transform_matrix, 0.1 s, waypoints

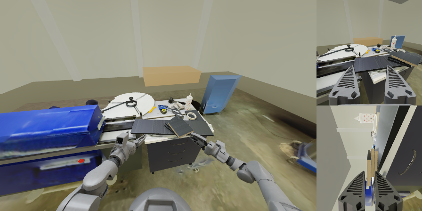R 517 -237 77, 70 71 -1, -1 -1 -100, 36. L 458 180 158, 91 -16 -37, -17 -99 0, 119. Base. Camera 54 23 682, 82 2 -57, 3 -100 1
right matrix: 0.714 -0.005 0.700 0.517 -0.700 -0.005 0.714 -0.237 0.000 -1.000 -0.007 0.077; gripper: 0.036
left matrix: 0.367 -0.172 0.914 0.458 -0.062 -0.985 -0.161 0.180 0.928 0.002 -0.373 0.158; gripper: 0.119
base: 0.000 0.000 0.000

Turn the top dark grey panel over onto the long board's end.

right matrix: 0.711 0.001 0.703 0.542 -0.703 -0.002 0.711 -0.211 0.003 -1.000 -0.001 0.078; gripper: 0.033
left matrix: 0.369 -0.171 0.913 0.458 -0.065 -0.985 -0.159 0.180 0.927 -0.001 -0.375 0.158
